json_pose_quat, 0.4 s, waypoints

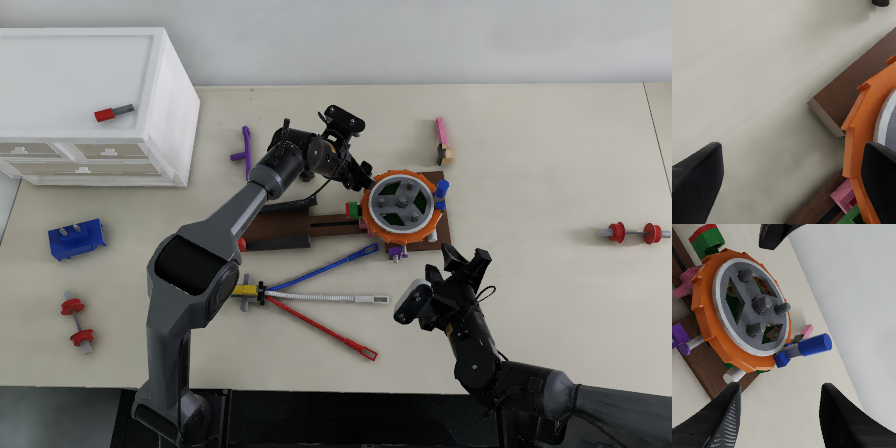R 240 -127 202, 87 15 -48, 49 -45 75, 41. L 456 23 121, 33 -35 -88, -60 -80 9, 73. Camera -11 4 989, 37 5 -93, 2 -100 -4
{"right": {"position": [0.240, -0.127, 0.202], "rotation": [0.211, 0.713, 0.479, 0.467], "gripper": 0.041}, "left": {"position": [0.456, 0.023, 0.121], "rotation": [0.117, 0.922, -0.296, 0.219], "gripper": 0.073}}

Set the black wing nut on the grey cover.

{"right": {"position": [0.240, -0.127, 0.201], "gripper": 0.042}, "left": {"position": [0.481, 0.132, 0.063], "rotation": [0.086, 0.913, -0.317, 0.243]}}
